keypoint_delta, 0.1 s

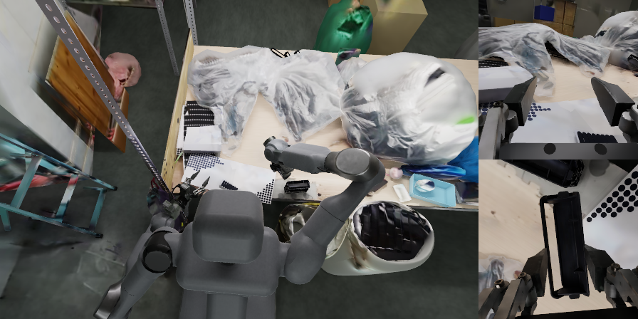R 237 1189 572, 22 95 21, -80 30 -52, 42. L -148 1173 520, 57 -1 82, 81 -12 -57, 62. Camera 1342, 2 89 46, 100 -2 0

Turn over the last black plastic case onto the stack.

R515504493493501500521497498 L500500500503500497496501502
